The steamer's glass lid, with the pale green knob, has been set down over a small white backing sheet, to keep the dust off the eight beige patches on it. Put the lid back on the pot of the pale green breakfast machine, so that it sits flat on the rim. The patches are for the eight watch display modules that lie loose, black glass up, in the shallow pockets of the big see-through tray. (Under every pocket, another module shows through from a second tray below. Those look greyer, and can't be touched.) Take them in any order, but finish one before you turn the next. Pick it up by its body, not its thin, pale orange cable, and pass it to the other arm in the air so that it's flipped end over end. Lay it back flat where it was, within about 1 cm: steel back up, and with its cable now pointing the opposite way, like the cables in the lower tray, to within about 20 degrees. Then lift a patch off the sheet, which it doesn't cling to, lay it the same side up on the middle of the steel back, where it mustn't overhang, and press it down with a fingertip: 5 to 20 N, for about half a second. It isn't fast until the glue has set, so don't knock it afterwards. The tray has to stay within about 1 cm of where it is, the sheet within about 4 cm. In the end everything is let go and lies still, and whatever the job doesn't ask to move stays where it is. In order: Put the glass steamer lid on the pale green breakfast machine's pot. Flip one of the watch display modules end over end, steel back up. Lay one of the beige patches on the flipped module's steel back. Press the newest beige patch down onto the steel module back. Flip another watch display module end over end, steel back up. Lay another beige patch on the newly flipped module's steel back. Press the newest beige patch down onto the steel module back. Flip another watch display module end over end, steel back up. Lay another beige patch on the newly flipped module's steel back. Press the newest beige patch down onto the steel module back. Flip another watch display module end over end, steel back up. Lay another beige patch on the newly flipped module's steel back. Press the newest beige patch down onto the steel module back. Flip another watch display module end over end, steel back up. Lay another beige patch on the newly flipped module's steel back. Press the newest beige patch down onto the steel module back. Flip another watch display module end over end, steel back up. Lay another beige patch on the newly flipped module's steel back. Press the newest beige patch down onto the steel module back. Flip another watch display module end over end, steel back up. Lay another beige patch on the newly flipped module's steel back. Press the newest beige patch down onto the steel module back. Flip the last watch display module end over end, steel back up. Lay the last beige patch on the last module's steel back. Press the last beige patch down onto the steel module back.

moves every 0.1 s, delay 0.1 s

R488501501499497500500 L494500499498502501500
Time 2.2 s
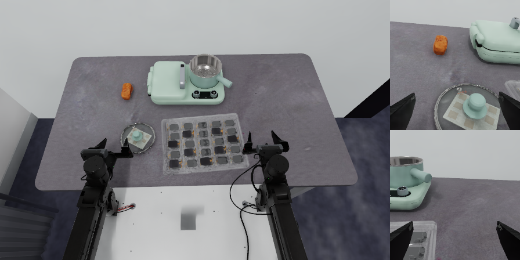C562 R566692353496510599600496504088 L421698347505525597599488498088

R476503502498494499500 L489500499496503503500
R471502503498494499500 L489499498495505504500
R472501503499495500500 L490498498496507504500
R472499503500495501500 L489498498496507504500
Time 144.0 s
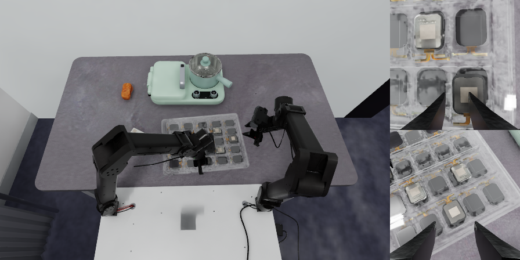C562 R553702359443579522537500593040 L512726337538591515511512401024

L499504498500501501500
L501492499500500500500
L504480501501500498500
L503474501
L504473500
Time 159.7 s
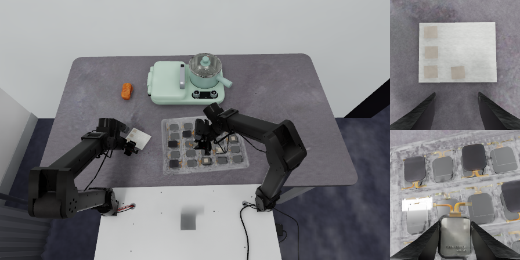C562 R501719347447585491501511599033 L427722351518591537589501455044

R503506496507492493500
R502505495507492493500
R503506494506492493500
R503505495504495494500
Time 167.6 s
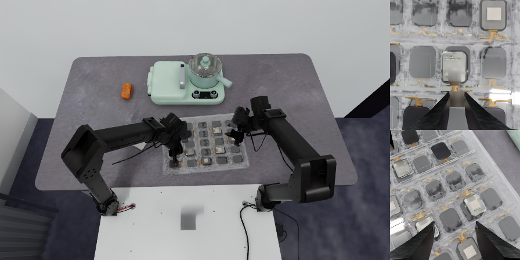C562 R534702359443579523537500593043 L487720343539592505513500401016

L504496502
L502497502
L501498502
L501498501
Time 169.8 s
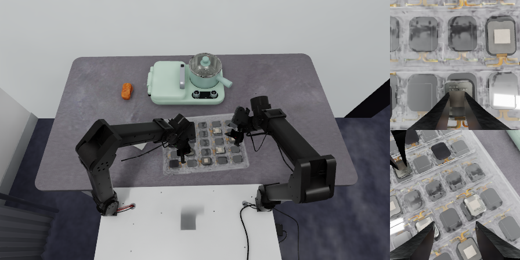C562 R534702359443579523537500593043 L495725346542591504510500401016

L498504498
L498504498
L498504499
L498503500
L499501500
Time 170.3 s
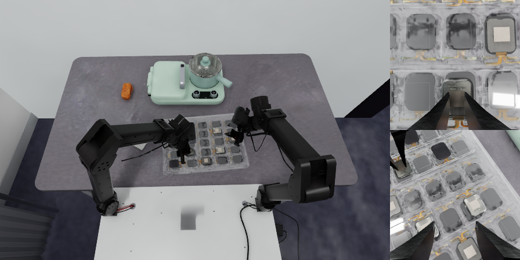C562 R534702359443579523537500593043 L495726345541591504511500401016

hold
hold
L500500500500500500514
L500500500500500500508
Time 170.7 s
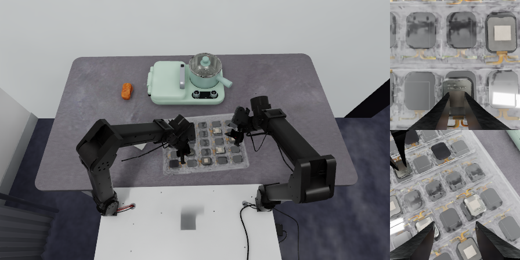C562 R534702359443579523537500593043 L495726345541591504511500401018

hold
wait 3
L500496500
L500492500
L500493506507500501500
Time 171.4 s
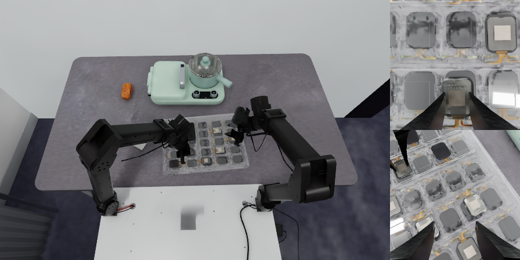C562 R534702359443579523537500593043 L495726345540591504511499401024

L500495513515500501500
L500500511512501500500
L501503506506501500500
L498507501501500501500
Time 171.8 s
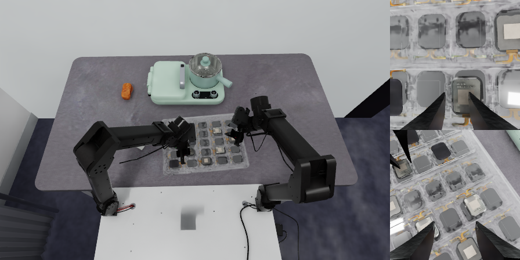C562 R534702359443579523537500593043 L495725348539591514511511401024

L494511497499500503500
L493512495498500503500
L492513495497500504500
L492512495497500504500
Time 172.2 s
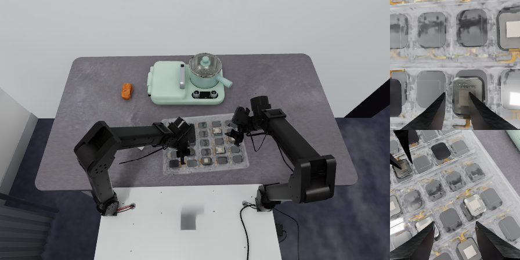C562 R534702359443579523537499593043 L494726348539591515511512401024

L492511495497500504500
L492511495497500504500
L492511495498500504500
L495508497499500503500
L497504499499500502500
L499492500500500501500
L502481502501500500500
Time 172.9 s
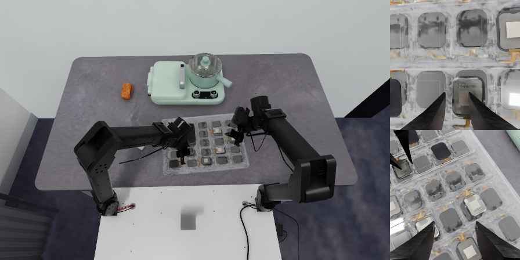C562 R534702359443579523537499593043 L494726348539591514511511401024

L502475502
L502473502
L494487509498500500500
L489497518496500500500
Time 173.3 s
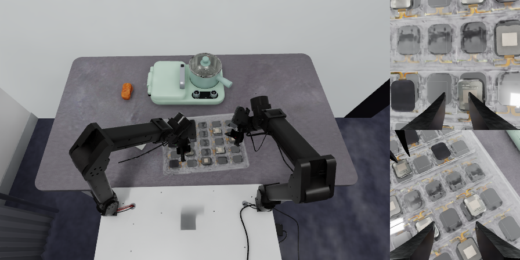C562 R534702359443579523537499593043 L495719349540590515511512401024

L485502524495500500500
L487503523495500499500
L493501513497501499500
L494501511497501499500
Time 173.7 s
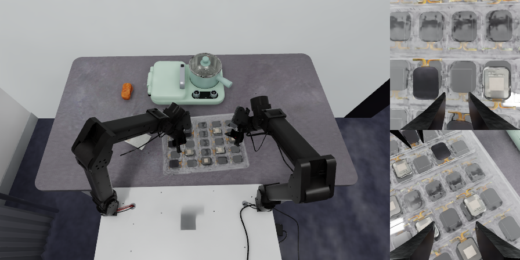C562 R534702359443579523537499593043 L489719358539591512513507401024

L495500512496502499500
L492501515496501499500
L495500508
L497500505
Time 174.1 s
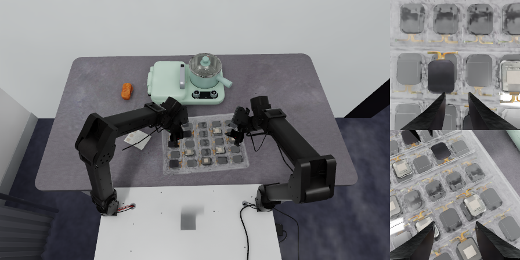C562 R534702359443579523537499593043 L487720362540591509513504401024

L498500505498501499500
L497500507
L496500506497501499500
L497499506497501499500
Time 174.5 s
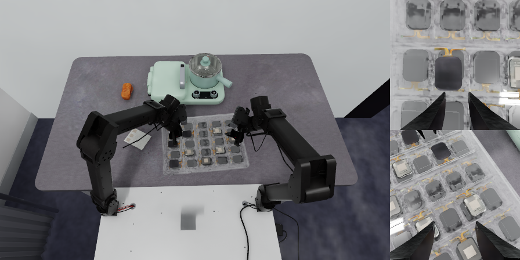C562 R534702359443579523537499593043 L486720365540591508513503401024

L497500506
L498500505
L499500502
hold
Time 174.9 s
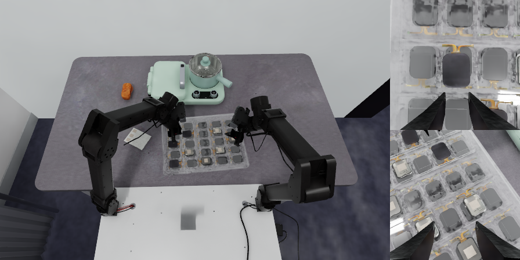C562 R534702359443579523537499593043 L484721367540592506513501401024

hold
hold
hold
hold
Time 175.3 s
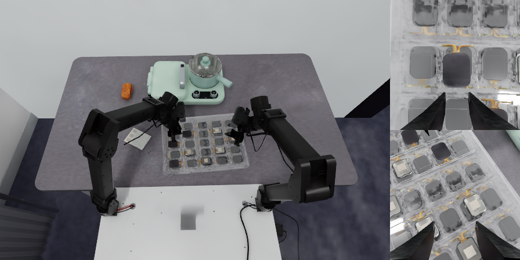C562 R534702359443579523537499593043 L484721367540591506513501401024

hold
hold
hold
L506505501499499500519
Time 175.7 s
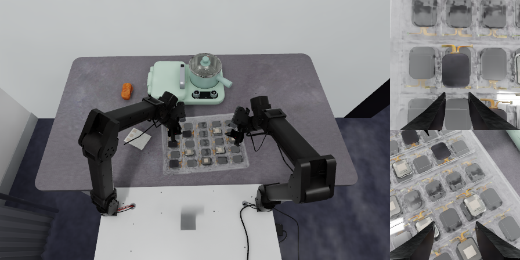C562 R534702359443579523537499593043 L485720367541591505512500401024

L510508502499499500519
L512510501500498500511
L512507502
L508504502
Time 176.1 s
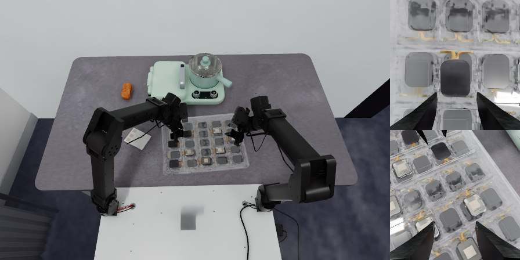C562 R534702359443579523537499593043 L488724367541591504513499401042

L504505502
L502507502
L502508502
L502509501
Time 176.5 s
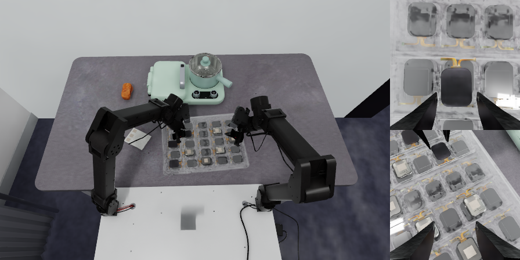C562 R534702359443579523537499593043 L489725368541591505514499401042

L502509501
L501507501
L500504500
hold
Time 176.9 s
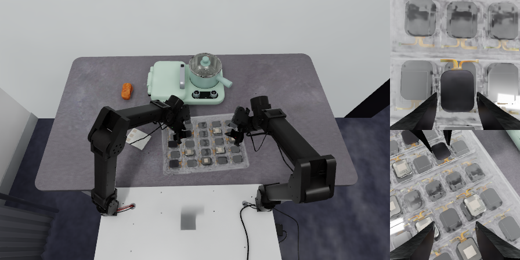C562 R534702359443579523537499593043 L490727368541591505514499401042

hold
hold
hold
hold
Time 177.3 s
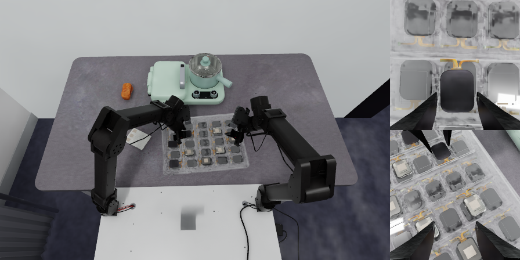C562 R534702359443579523537499593043 L490728368541591505514500401042

hold
R500500500500500500512 L500500500500500500485
R500500500500500500512 L500500500500500500485
R500500500500500500507 L499501500500500500491
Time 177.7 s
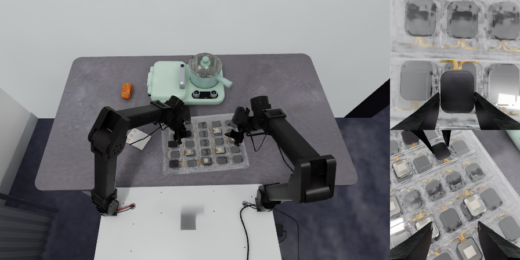C562 R534702359443579523537499593050 L490728368541591506514500401035

L500500500500500500494
L500500500500500500494
L499500500500500500494
R495499500496502504500 L500497500500500500504
R490497500492505509500 L500493500
R487496500489507513500 L500484499495495495500
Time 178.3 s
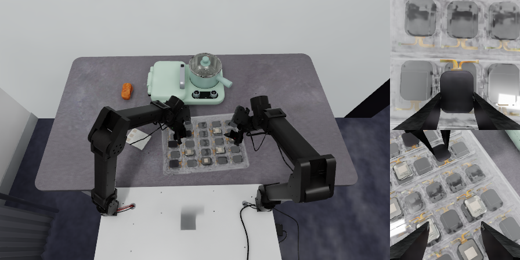C562 R533701359440577522539505592054 L490728368540591506514500401034

R486495501488508513500 L502475499491491490500
R486495502489508513500 L504473499488488485500
R486495502489508513500 L504477497487488484500
R486495501489508514500 L504481495487489484500
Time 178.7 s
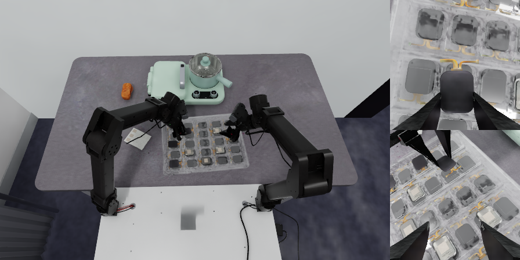C562 R528699359430569518546524585054 L490720367552586501527485405034

R486496500488508514500 L504482496487488484500
R486497500488508513500 L505481497488488484500
R486497501489507513500 L505481498488488484500
R486496501489507513500 L504480498488488484500
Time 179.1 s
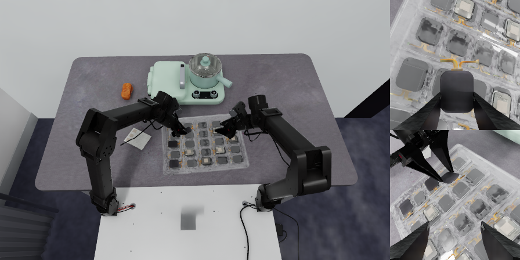C562 R523697359421559516548544576054 L490716366566575498537466414034

R486496501489508513500 L504480498488488483500
R486496502489508513500 L504480498488489483500
R486496502489508513500 L505479499488489484500
R486495502489508513500 L504479499489488484500
